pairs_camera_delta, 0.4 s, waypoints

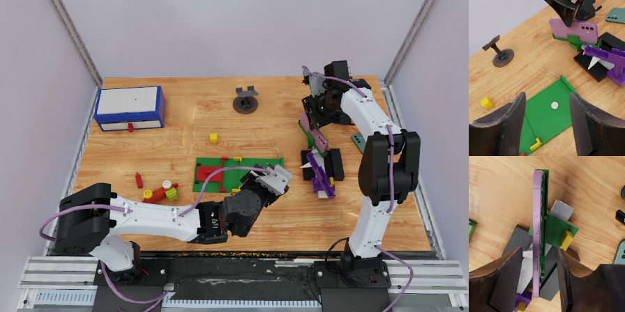R 261 -100 1036, -19 11 98, 90 -39 22, 35. L 88 39 830, 50 -69 52, 81 58 0, 42. Camera 958, -2 -52 -85

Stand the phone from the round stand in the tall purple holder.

R: position x=-1 y=-11 z=-21 rotation rx=+1.4 ry=-0.3 rz=+0.6 grip=+1 | L: position x=+0 y=+0 z=+0 grip=+1
